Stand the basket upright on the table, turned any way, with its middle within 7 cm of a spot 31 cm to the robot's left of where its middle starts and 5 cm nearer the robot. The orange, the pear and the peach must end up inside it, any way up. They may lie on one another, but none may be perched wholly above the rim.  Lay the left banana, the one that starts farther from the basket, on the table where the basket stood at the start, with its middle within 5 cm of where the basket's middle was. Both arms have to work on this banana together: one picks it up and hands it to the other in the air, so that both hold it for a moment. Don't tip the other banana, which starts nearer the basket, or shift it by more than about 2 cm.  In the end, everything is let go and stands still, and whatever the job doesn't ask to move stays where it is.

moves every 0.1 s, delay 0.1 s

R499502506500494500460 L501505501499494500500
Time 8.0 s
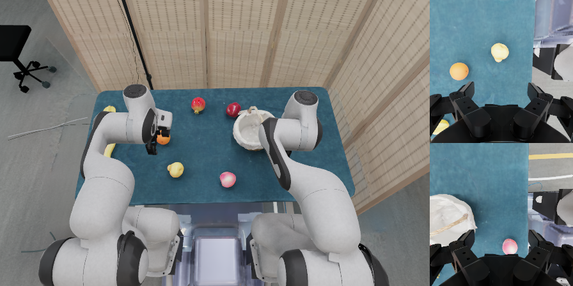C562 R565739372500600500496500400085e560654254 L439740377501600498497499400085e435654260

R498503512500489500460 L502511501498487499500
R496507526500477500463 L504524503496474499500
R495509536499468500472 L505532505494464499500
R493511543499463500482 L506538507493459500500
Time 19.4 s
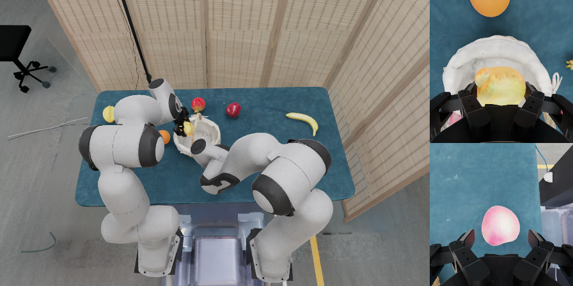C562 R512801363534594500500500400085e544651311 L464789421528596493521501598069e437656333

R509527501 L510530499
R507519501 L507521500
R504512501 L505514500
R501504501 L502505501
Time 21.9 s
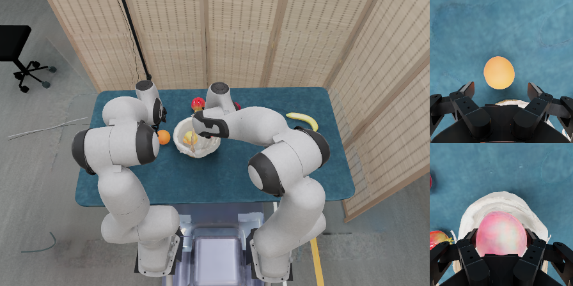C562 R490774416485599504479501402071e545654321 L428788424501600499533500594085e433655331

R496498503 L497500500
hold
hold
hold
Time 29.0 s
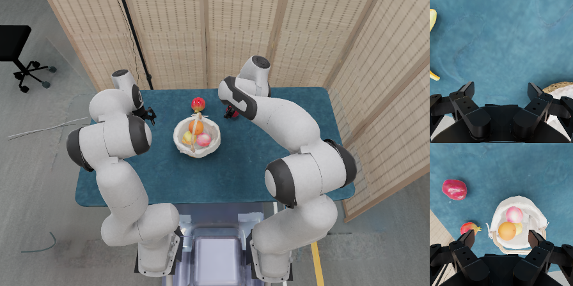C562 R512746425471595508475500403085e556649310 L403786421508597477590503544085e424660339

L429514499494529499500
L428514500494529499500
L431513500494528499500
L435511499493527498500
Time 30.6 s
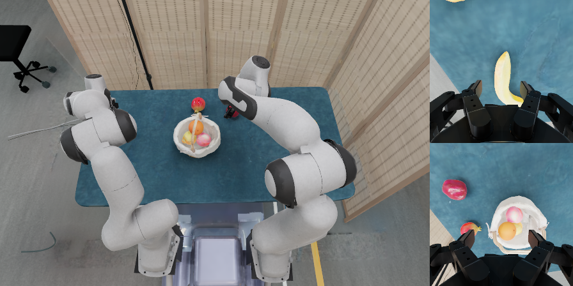C562 R512746425471595508475500403085e556649310 L360800417492593463598500478062e410675351

L498530489500502501500
L496528490
L497526491
L498517494
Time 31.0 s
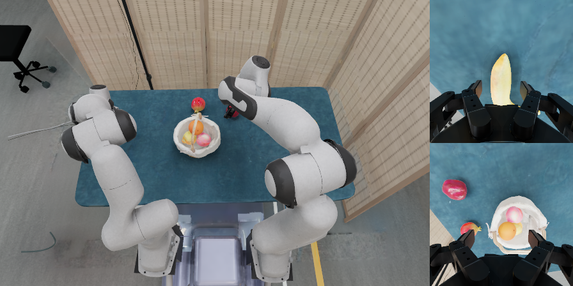C562 R512746425471595508475500403085e556649310 L360811412491593463597500477062e409677353

L498511496
L498504499
L499502500
hold
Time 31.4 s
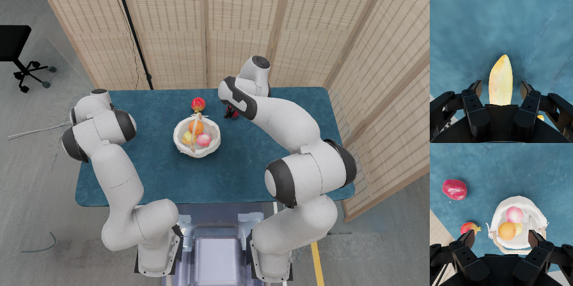C562 R512746425471595508475500403085e556649310 L359814411491593463597500477062e408679354

hold
R497499501500500501479 L499501501500500500460
R494499501500499501479 L499501501500500500460
R488497503500498501482 L499500501500500500460
R483497504500498501491 L500500500500500500460
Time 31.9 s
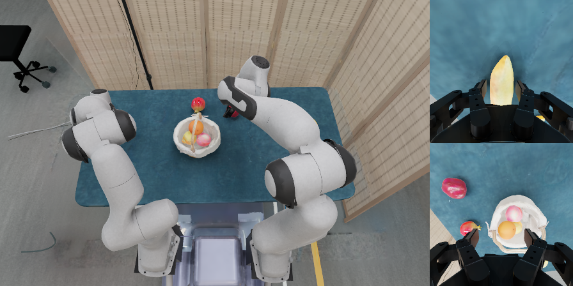C562 R510745425470595508476500403064e555649310 L359814412491593464597501476037e408679354

R476495506499497501500 L503495501500500499463
R472495507499496501500 L504490503500499499469
R467493509500495502500 L516475510501495500470
R465493509500495502500 L524462515502490500470
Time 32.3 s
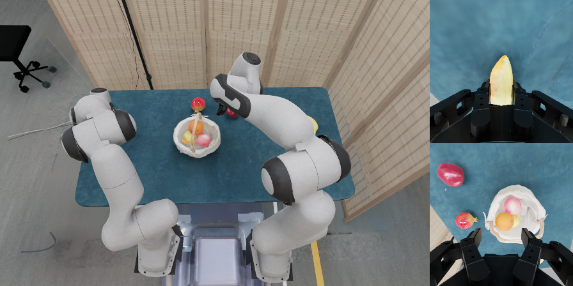C562 R499743427469595506481500402064e553650314 L361811413492593464598500480029e410677352

R464493508499495502500 L542455519503484500490
R464493509499495501500 L550457518503479500490
R464493510500495501500 L554460517503477500490
R465493509500495501500 L555459517502476499490
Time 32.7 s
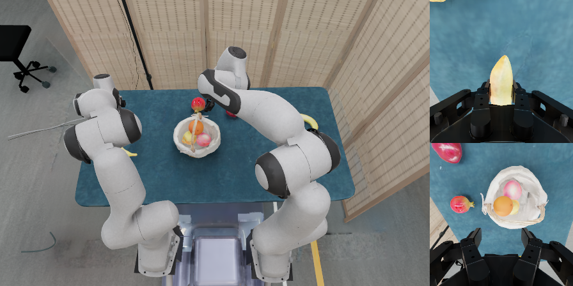C562 R484740429466594504489500401064e549653319 L380793422501594467600501508029e417669348

R465493509500495501500 L554458517502476499490
R465492510499495501500 L554458518501477499490
R467494509499496501500 L555459518500477499490
R470494508500496501500 L555459518499476498490
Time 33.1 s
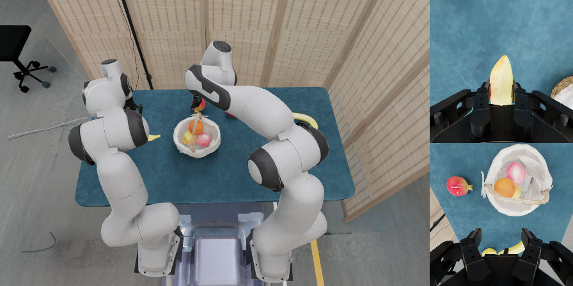C562 R470737432464593501496499400064e545656325 L403777430513595471591500542029e424664344

R477495506500497501500 L554458518499476498490
R480496505500497501500 L554458518498476498490
R487498504 L553460517497478498490
R491499504 L550462517497479498490
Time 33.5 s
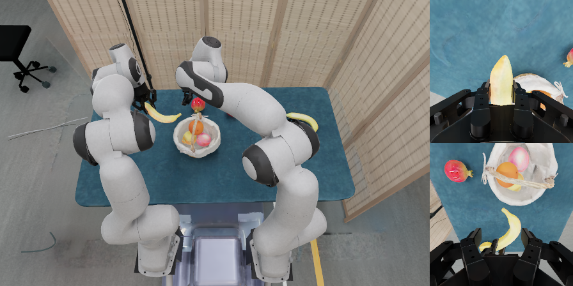C562 R462735434463593500500500400064e542659329 L425761438525594475571500571029e428662342

R496500501 L535472512498485498490
R498500501 L522480507499491498490
L508491502499495499490
L502496501
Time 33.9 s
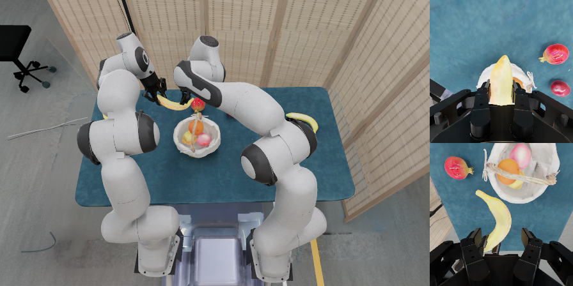C562 R461735434463593500500500400064e542660330 L436753442530593478558500581029e431661341

L500498500
L500498501
L500498501
L500498501
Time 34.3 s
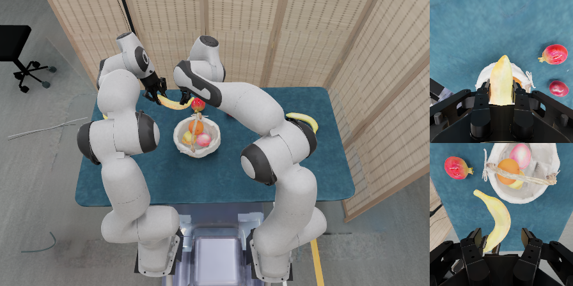C562 R461735434463593500500500400064e541660330 L436753442530593478558501581029e431661341

hold
hold
hold
R499505500500499500500
R498509500500498500500
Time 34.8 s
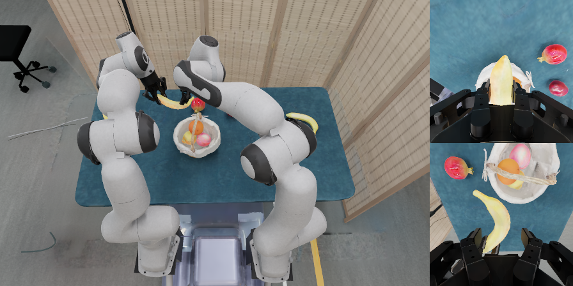C562 R461736434463593500500500400064e541660331 L436753442530593478558500581029e431661341

R494521499500497500500
R491528500
R488533499500498501500
R488531500
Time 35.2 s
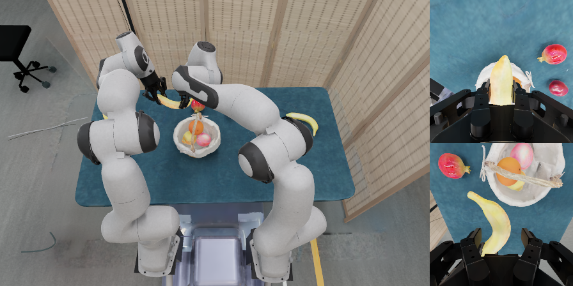C562 R458746434464593498504499400064e539662333 L436752442530593478558500581029e431661341

R492520500
R494513500
R497504499
hold
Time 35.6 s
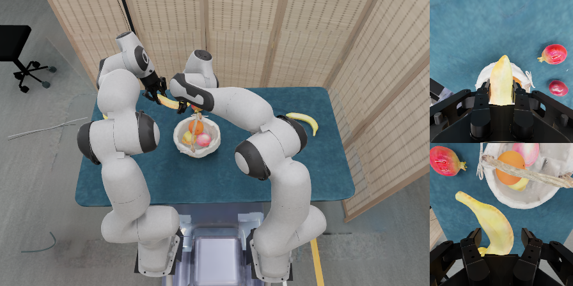C562 R455753434463593498504499400064e538665335 L436752442530593478558500581029e431661341

hold
hold
R500500499500500500460
R501499499500500500460
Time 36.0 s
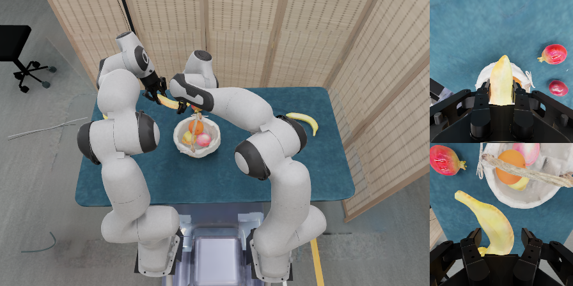C562 R455753434463593498504499400061e538665335 L436752442530593478558500581029e431661341

R501499499500500500460
R501499500500500500460
R500500500500500500460
R500501500500500500466
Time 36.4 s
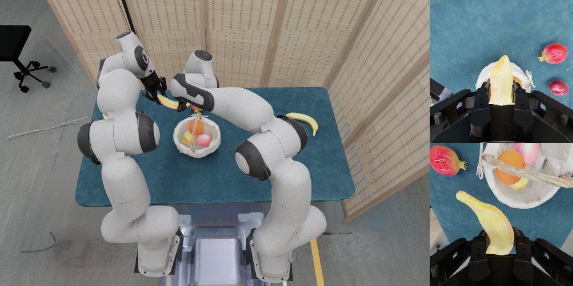C562 R455753433463593498504500400032e538664335 L436752442530593477558501581029e431661341

R500500500500500500468
R500499500500500500469
R500500500500500500469
R500500499500500500469
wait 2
R500499499 L499500500500500500540
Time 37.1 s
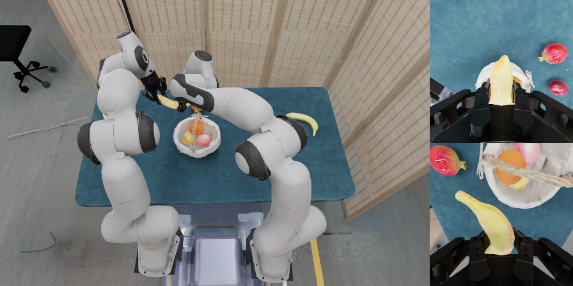C562 R455753434463593498504500400031e538664335 L436752442530593478558501581029e431661341

L499500500500500500540
L497493502500500500540
L497487502500501500540
R500500502 L490475503499501500537
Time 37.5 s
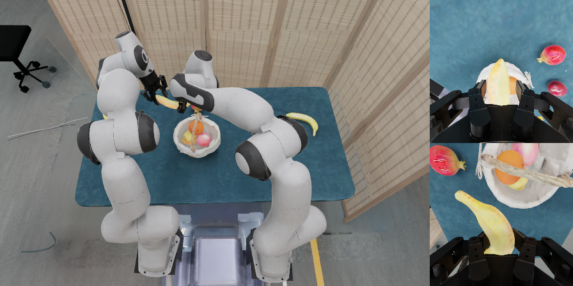C562 R455752433463593498504500400030e538664335 L435750443530593479558500581058e430661341

L482469503499501500527
R509501502 L466471500499500500518
R519503502 L455479497499500500508
R541508503 L449488492
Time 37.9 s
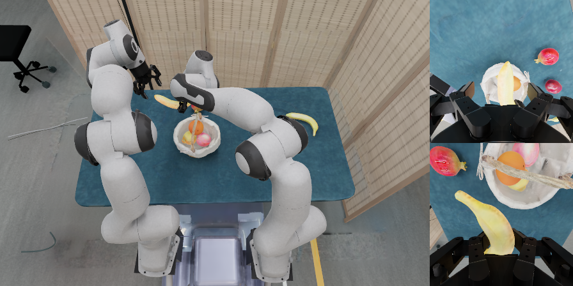C562 R458753434463593498504500400030e540663334 L422739444530593479558500582085e428662342

R555510502 L449490492
R565512503500501500490 L464492494
R566512503 L478495496
R563515500500501500490 L494499498
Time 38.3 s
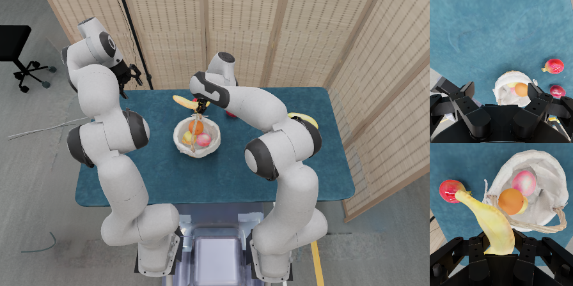C562 R484758436463593499503500400030e547660332 L406736441530593479558500582085e423663342

R562519497 L500499498
R559526492 L501498497
R556531489 L501498497
R554536486501501501490 L501499497
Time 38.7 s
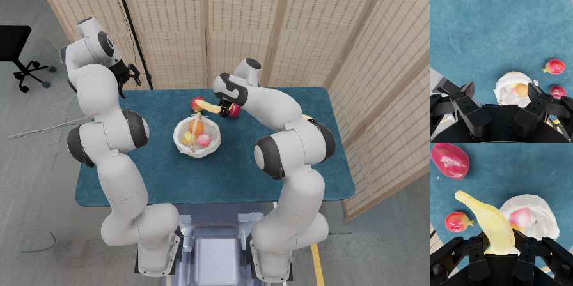C562 R509768435463593498502499400029e553658331 L405736441530593479558500581085e423663342

R554536486 L501499497
R554536486
R554535486
R554537488
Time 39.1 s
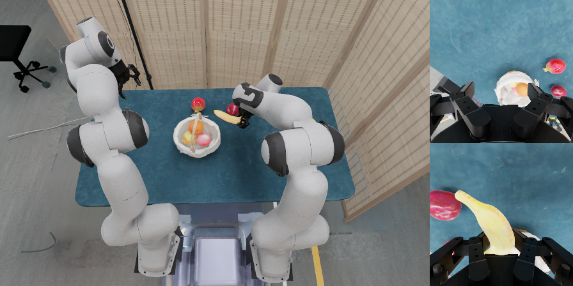C562 R532783429463593499501500400029e559659333 L406736441530593478558500581085e423663342

R554538487500501500490
R550537489
R544536490
R528535494
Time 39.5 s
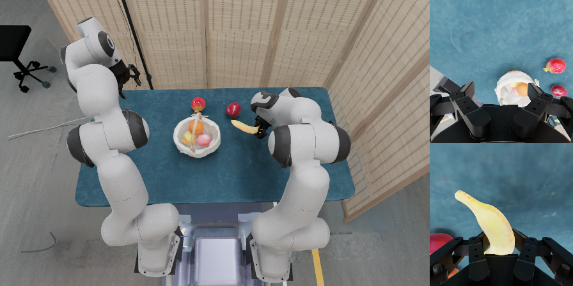C562 R554799424463593499500500400029e564663338 L406736441530593478558500581085e423663342

R516535497
R503529501
R499523504
R499512503
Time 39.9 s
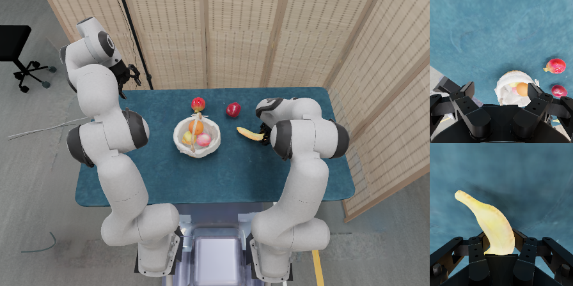C562 R558812423463593499501499400029e567668344 L406736441530593478558500581085e423663342

R500506502
R500502502
R499501502
hold
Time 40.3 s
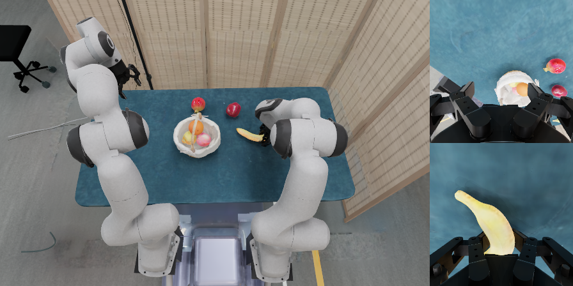C562 R558813424463593500501500400029e567669346 L406736441530593478558500581085e423663342

hold
hold
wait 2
R500500500500500500540
R500499500500500500540
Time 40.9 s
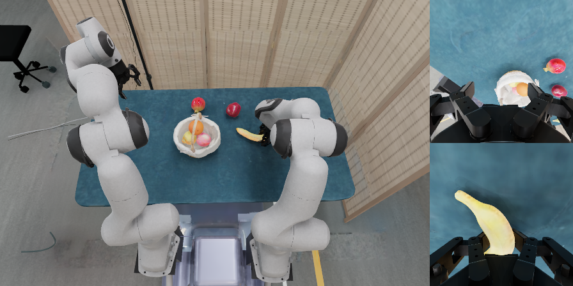C562 R558813424463593500501500400029e567669346 L406736441530593478558500581085e423663342

R503492500500500500540
R506485500500500500540
R513469498500500500539
R517458496499500500530
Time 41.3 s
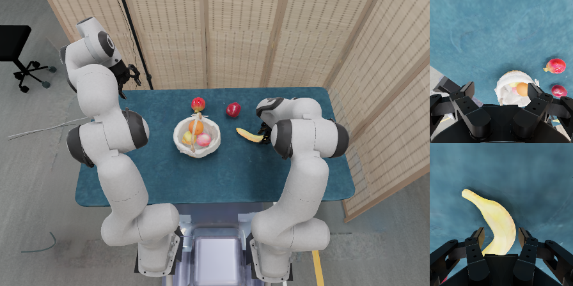C562 R560808425462593500500501400064e567666342 L406736441530593478558500581085e423663342

R519452496499500500521
R518454497499500500513
R513469497
R509480497
